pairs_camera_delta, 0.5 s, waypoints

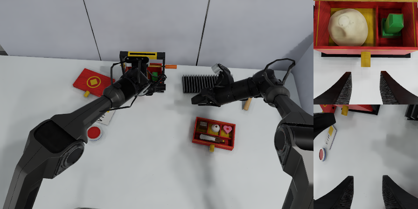R 137 -11 851, -76 22 62, 65 14 75, 33. L -52 -57 897, 2 2 100, 100 2 -2, 32. Camera 827, 0 -50 -87

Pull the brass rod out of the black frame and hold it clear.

R: position x=-26 y=-56 z=+20 rotation rx=-17.2 ry=+3.9 rz=+31.2 grip=+1 | L: grip=+1
